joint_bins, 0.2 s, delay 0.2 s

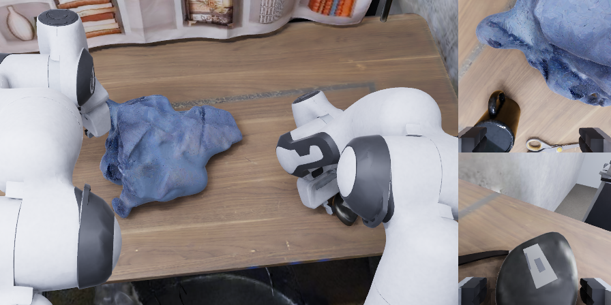R joints -19 37 13 -118 -32 110 -147, 425 -367 24, -62 -32 -72, -48 88 3, 77. L joints -30 27 30 -103 -5 118 95, 614 239 203, -15 15 -98, -75 -66 1, 76. Camera 2 -31 1127, 47 -6 -88, -12 -99 0

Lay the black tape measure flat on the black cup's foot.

128 128 128 128 128 127 128 255 128 128 128 128 128 128 128 254
